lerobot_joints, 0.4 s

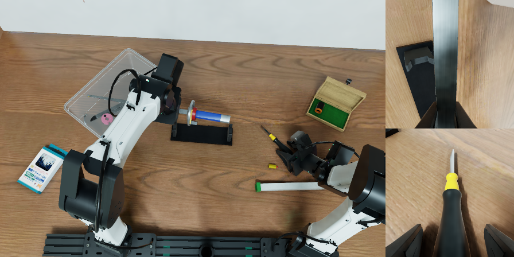R joints -24 110 26 27 -50 -49, 325 -254 13, 65 55 -52, 65 -76 0, 51. L joints -20 100 81 -52 0 -99, 377 122 163, 32 -10 -94, 93 -14 34, 14. Camera -23 57 933, 41 0 -91, 4 -100 2
{"right_j1.pos": -23.6, "right_j2.pos": 109.5, "right_j3.pos": 26.3, "right_j4.pos": 26.7, "right_j5.pos": -49.9, "right_j6.pos": -48.8, "right_grip.pos": 55, "left_j1.pos": -19.5, "left_j2.pos": 100.3, "left_j3.pos": 81.3, "left_j4.pos": -51.6, "left_j5.pos": 0.1, "left_j6.pos": -99.2, "left_grip.pos": 15}

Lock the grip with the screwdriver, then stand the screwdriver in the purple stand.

{"right_j1.pos": -23.6, "right_j2.pos": 110.2, "right_j3.pos": 26.2, "right_j4.pos": 27.1, "right_j5.pos": -49.3, "right_j6.pos": -48.8, "right_grip.pos": 12, "left_j1.pos": -19.5, "left_j2.pos": 100.3, "left_j3.pos": 81.3, "left_j4.pos": -51.6, "left_j5.pos": 0.1, "left_j6.pos": -99.2, "left_grip.pos": 0}
